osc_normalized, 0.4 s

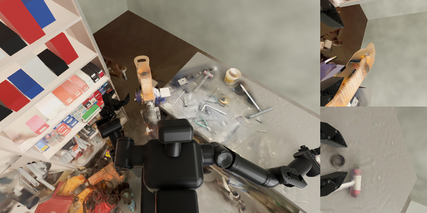R 83 -964 33, 20 -68 -71, -96 -28 -1, 56. L 480 322 220, 92 -29 -28, -30 -96 1, 103. Camera -158 48 1218, 46 1 -89, 0 -100 -1

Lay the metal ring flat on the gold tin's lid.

[-0.003, 0.004, -0.050, 0.003, 0.008, -0.003, 0.99, 0.000, 0.000, 0.000, 0.000, 0.000, 0.000, -1.00]
